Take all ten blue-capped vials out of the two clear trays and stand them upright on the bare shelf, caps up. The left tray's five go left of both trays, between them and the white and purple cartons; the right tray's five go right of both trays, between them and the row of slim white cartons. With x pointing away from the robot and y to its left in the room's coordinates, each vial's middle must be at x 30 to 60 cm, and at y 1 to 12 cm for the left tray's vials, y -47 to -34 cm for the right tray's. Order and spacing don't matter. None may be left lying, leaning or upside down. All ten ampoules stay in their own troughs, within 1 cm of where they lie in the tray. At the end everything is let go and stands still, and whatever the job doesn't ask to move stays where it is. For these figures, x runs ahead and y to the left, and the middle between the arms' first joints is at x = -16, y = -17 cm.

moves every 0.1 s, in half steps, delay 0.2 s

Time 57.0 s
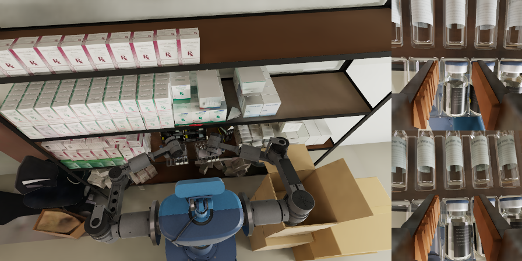C556 R514806410497591542599497514025 L464807406501598519599496512024

hold
R499508503496498500500 L499510503
R499516505493498500500 L500518504498502501500
R499518503495500499500 L502516503
R499516498495500499500 L501514502
R500512500 L500512500
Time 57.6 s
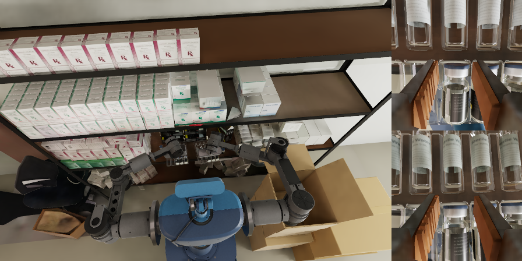C556 R514808411497592539599497514025 L464809406501598518599497512024

R500508500497500499500 L500508500
R500506500 L500506500
R500504500 L500506500497500499500
R499502498498500501491 L500506500497500499491
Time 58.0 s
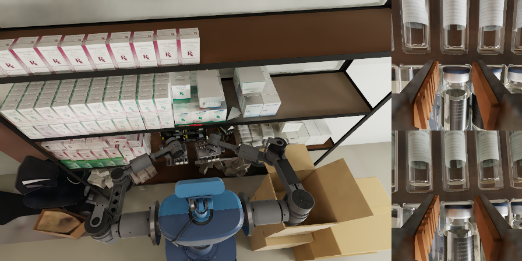C556 R514810411498593536599496515025 L464810407501598519599497511024

R500500500498500501491 L502506499499500498492
L502504499
L501498497
hold
